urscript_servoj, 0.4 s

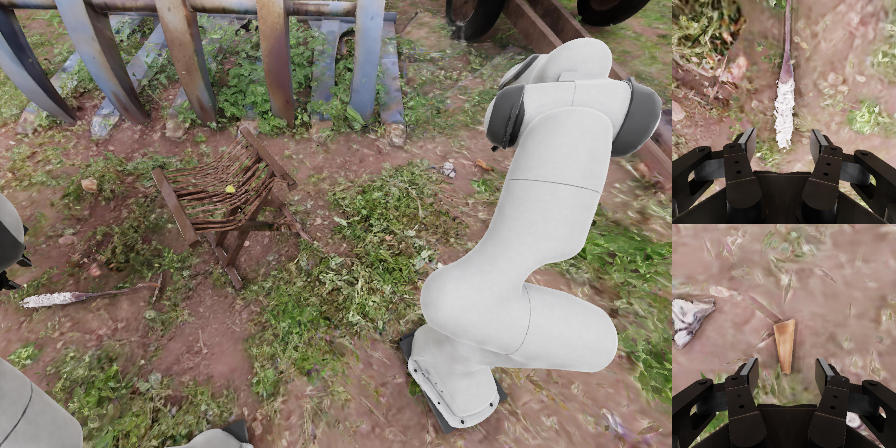R joints -40 51 -18 -77 31 130 -118, 489 -874 123, 21 1 -98, 6 -100 0, 51. L joints -8 27 38 -116 -13 145 96, 551 603 180, 5 20 -98, -96 28 0, 50. Camera -1 -1 802, 51 -22 -83, -40 -92 0
servoj([-0.6975, 0.8818, -0.3059, -1.3488, 0.5427, 2.2658, -2.0638]) # right
rq_move(101) # right
servoj([-0.1419, 0.4711, 0.6587, -2.0185, -0.2207, 2.5317, 1.6832]) # left
rq_move(106) # left

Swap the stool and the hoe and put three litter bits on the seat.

servoj([-0.7092, 1.0064, -0.2706, -1.2752, 0.5557, 2.3214, -2.0660]) # right
rq_move(102) # right
rq_move(105) # left
